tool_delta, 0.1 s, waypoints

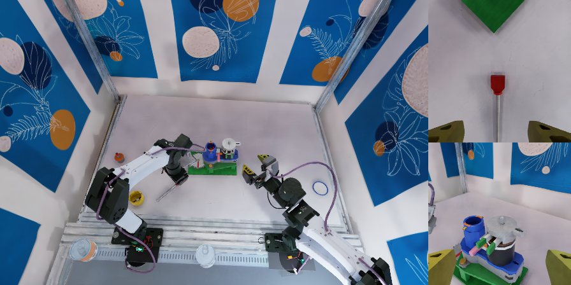R 167 750 397, -57 4 82, 82 0 57, 68. L -141 900 409, 0 100 6, 69 4 -72, 46. Camera 991, 2 84 55, 100 -3 0

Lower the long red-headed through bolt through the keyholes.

R501500500500500500500 L474499514498501502495
